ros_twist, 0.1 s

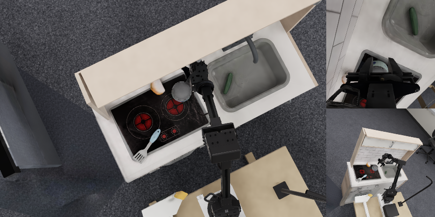R 389 -90 118, 1 0 -100, -87 -49 -1, 35. Camera 196 121 1498, 11 -6 -99, -40 -92 1

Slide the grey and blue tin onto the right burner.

twist: {linear: {x: 0.031, y: 0.049, z: -0.051}, angular: {x: -0.01, y: -0.04, z: -0.03}}
gripper: {position: 0.056}
